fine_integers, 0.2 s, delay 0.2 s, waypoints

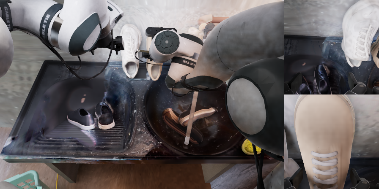R 667 -79 125, 67 -1 -74, -4 -100 -2, 89. L 569 137 231, 43 3 -90, 4 -100 -1, 89. Camera -2 7 707, 61 -2 -79, -1 -100 2
66748,-7868,12488,-29222,774,-11327,8920,56888,13666,23114,-30445,-494,-6835,8866

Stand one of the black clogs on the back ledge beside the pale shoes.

64201,-8025,14799,-29283,814,-11350,8879,56827,13682,23117,-30501,-542,-6751,8882
